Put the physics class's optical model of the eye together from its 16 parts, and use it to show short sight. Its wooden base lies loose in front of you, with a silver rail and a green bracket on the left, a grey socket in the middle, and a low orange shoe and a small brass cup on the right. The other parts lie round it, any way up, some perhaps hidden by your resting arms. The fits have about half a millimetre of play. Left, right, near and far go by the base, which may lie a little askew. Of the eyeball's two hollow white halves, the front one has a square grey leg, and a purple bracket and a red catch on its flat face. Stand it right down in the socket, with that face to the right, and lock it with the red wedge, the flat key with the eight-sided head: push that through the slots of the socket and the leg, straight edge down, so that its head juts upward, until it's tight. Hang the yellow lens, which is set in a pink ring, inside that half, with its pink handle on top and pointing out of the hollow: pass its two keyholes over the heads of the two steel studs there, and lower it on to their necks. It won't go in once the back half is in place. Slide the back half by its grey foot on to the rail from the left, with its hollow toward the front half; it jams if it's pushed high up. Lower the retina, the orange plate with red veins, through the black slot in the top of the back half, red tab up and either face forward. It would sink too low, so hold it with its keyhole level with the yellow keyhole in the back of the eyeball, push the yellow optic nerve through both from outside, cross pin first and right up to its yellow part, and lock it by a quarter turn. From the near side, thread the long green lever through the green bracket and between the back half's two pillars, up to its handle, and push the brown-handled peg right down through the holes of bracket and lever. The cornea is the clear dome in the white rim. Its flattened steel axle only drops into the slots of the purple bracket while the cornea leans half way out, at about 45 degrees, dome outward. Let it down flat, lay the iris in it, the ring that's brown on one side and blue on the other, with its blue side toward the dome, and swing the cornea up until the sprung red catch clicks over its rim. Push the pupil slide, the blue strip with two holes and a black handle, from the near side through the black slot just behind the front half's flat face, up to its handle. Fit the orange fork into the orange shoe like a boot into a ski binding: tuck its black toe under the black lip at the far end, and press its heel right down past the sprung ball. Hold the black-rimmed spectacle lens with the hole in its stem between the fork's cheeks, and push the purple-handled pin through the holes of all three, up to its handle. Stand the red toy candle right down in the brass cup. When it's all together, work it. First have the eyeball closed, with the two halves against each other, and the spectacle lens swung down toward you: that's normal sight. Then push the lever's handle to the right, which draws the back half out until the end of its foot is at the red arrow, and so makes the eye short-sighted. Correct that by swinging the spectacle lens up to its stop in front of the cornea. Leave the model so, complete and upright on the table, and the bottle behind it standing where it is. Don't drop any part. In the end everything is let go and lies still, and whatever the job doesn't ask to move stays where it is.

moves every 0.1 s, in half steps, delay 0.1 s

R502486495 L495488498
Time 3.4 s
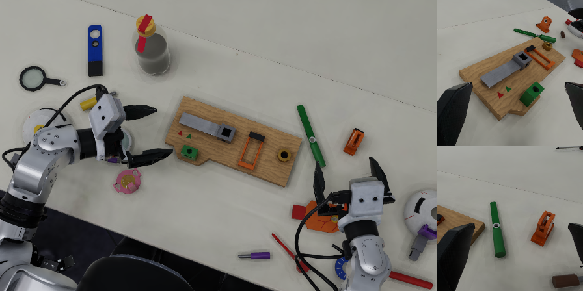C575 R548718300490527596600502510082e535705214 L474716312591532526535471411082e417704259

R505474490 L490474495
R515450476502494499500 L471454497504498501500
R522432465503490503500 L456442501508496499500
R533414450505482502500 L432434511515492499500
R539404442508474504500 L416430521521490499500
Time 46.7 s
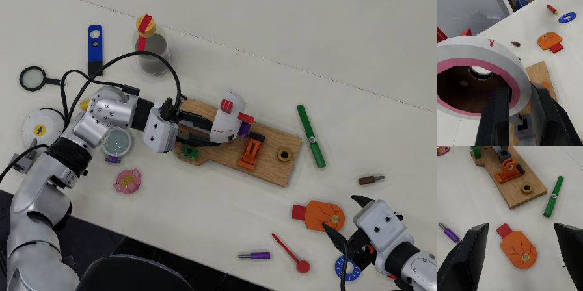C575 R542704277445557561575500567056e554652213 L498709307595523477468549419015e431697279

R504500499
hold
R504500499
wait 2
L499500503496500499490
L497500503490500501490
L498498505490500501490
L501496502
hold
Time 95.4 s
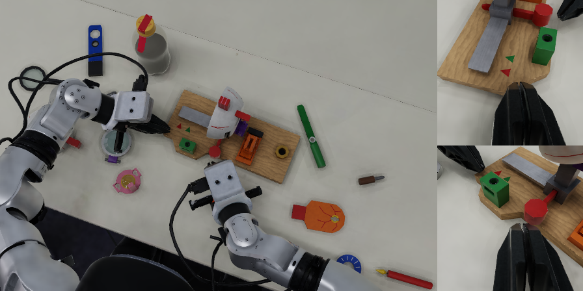C575 R493729301467550580593502537000e545691242 L475730317581558487485499401000e423691280

hold
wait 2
L499504503
L499510504501502497500
L496514506
L494516508503504497500
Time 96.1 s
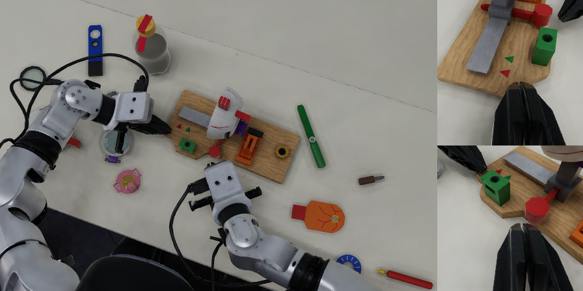C575 R493729301467550580593502537000e545692242 L476731316582556486484499401000e424691280

L492512507
L493510505
L490510501500498506500
L490510501500496506500
L492510501499496504500
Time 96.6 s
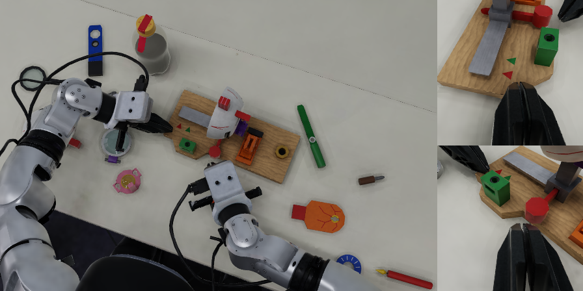C575 R494729301467550580593502537000e545692242 L476731317583554485482501402000e426692281

L492510501498498505500
L492510501498498505500
L492508501
L494508500
L494508500
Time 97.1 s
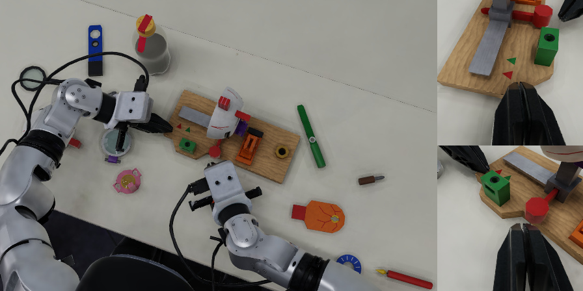C575 R493729301467550580593502537000e545691242 L476731317583554485482501402000e426692281

R500500506499498498500 L494508500
R502502512 L494508500
R501500510 L494508500
R502500512 L494508500
R503496514 L494508500
R503496514 L494508500
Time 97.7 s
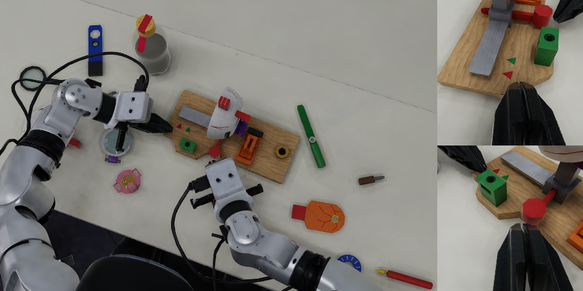C575 R494730303467550580592500538000e545691243 L476731317583554485482501402000e426692281

R499496509 L494508500
R498496507 L494508500
R499494504 L494508500
R499494504 L494508500
R499494504 L494508500
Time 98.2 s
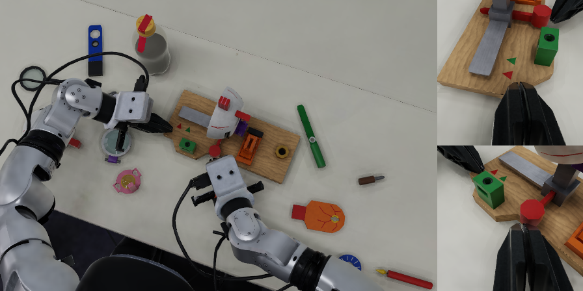C575 R494730303466551579592501539000e545691243 L476731317583554485482501402000e426692281

R499494504 L494508500
R499496504 L494508500
R499496504 L494508500
R499496504 L494508500
R501496502 L494508500
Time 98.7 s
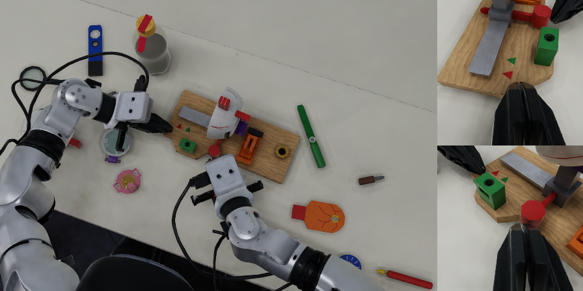C575 R494730303466551579592502539000e545691243 L476731317583554485482501402000e426692281

L494508500
L494508500
L494508500
L494508500
L494508500
L494508500
L494508500
R504496488 L494494500
R506490475 L494480500
R527480461499494498500 L492464496499496504500
R537478449496486499500 L498452494500496500500
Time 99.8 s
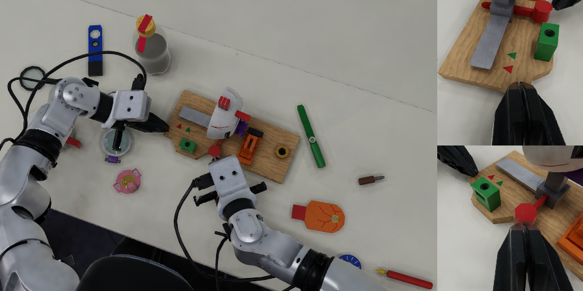C575 R497727302467549581593500538000e548688241 L474730317581557486484499401000e423691280

R531484455494486500500 L504454494
R528482458492486503520 L502466489501490497514
R537482460491484503520 L493476481500482500505
R558478459492486501515 L489476474501478502500
R551478457491484503531 L494474472500476500505
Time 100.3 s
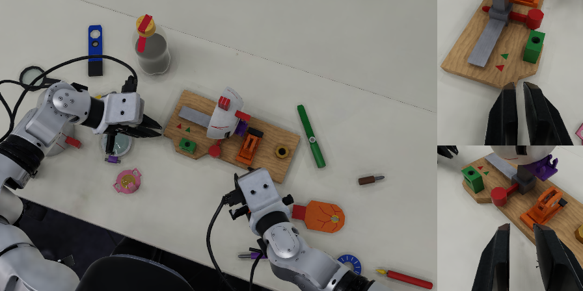C575 R511719294462552577589497546025e555674230 L470726313580560495496497400003e414686275

R552478456491484503529 L494476470501476502510
R555478457491484503518 L494476470501476502506
R556478459491484503511 L493476473503474501511
R561478462492484503509 L492478471503474501511
R565480462492486503506 L490478472503474501506
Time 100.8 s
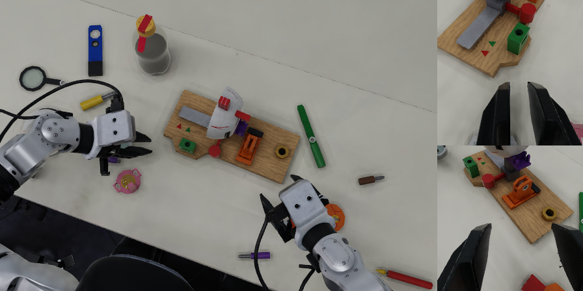C575 R523712288455554571583497555056e557661220 L467725306576564509514496401020e406680268

R569480461492488503500 L490476472503474501506
R571478462490488501500 L490476472503474501506
R572480464490490501500 L493478473503474501500
R570482465492490501500 L492476471503472501500
R563482469494494500500 L491476469503472501500
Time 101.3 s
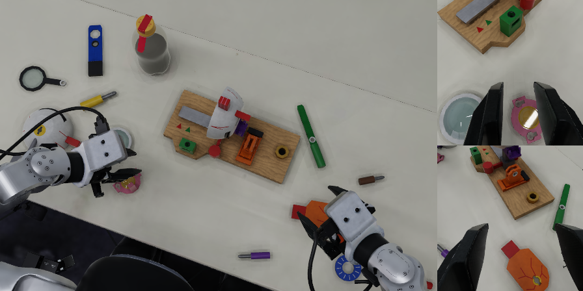C575 R536706281447555564576499565057e555653214 L462723299569569523535497406025e403667263

R554490473492496501500 L495476474503476501500
R535500479492500501500 L503474480505478496500
R521506486494504502500 L505474485504478494500
R511508490494504502500 L497484480501476496500
R511510490494506502500 L490494478497478497500
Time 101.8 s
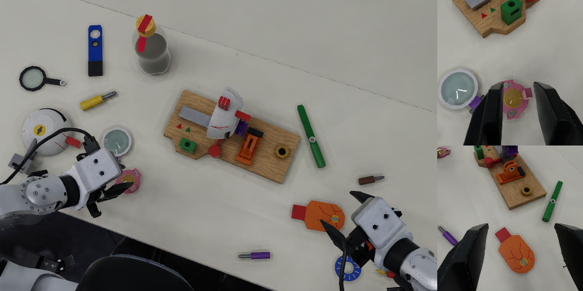C575 R541703279445556562573498568057e554652213 L460720294562570536550500413025e408650265

R511512490492506503500 L491500482496486499500
R511514490492506503500 L492500484496488501500e494498489
R510510492494504502500 L492500484499488503500e492500488
R506508494 L488504479495486504500
R503504497 L484510472493488505500
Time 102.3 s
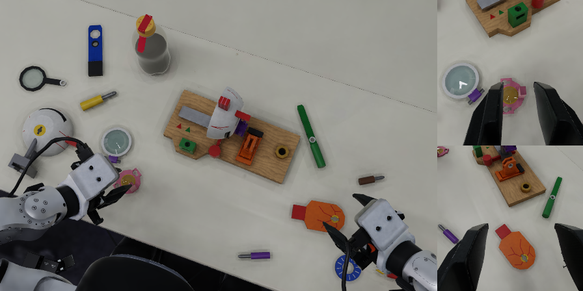C575 R542704278445557562575500566057e554652213 L458719291557571542559500419025e409648264

L491502480496492501500
L495500487
L497502492e495502493
L499502496e494504494
L499504492
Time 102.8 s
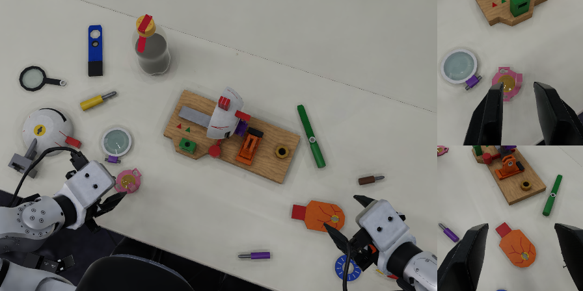C575 R543704277445557561575501566057e554652213 L457718290555571544562501422025e409647264

L499506490
L499504492
L501502496
hold
hold
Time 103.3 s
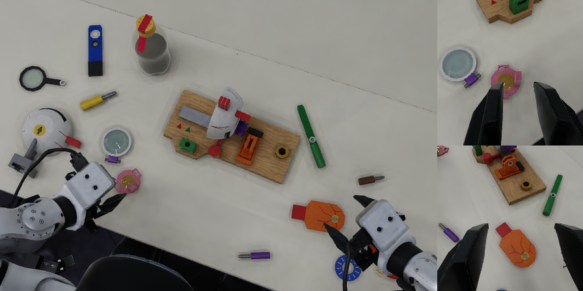C575 R543704278445557561575501566057e554652213 L457719289555572543562500421025e408649263

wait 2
L506514504
L512526509502500499500
L511526513504500499500
L506520517507502502500
L503518516506502504500
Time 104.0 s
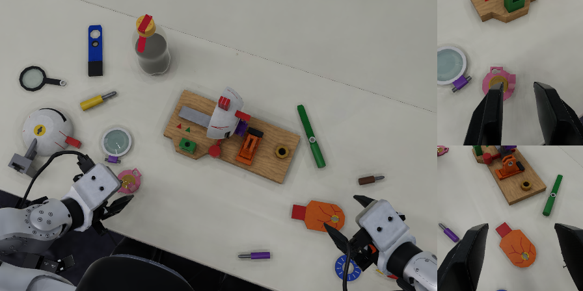C575 R543704278445557561575501566057e554652213 L459723289557571542562497422025e404657262

L505516513
L504514511
L501512510
L503512509
L503512509
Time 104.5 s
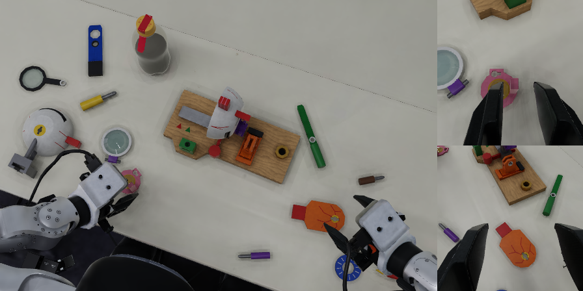C575 R543704278445557561575501566057e554652213 L461727291556571542562498421025e401665261

L503508509
L498504507503502501489
L498500505503502501489
L499498504502500499493
L501498504
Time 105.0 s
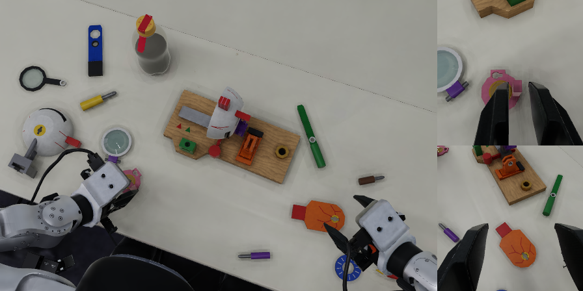C575 R543704278445557561575501566057e554652213 L461728291556571543561499421015e401668260

L501498504
L501498504
L501498502502500499484
L501498502502500499484
L501498502502500499494
